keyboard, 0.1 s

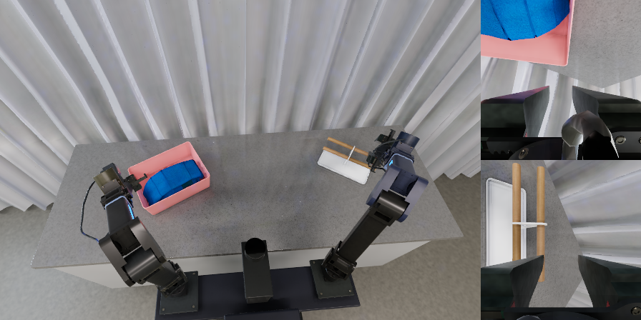R 528 844 632, 5 65 76, 36 -72 60, 43. L -434 841 462, -27 73 63, -85 13 -52, 26. Camera 1085, -1 83 56, 100 2 0

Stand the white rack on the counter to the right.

esc
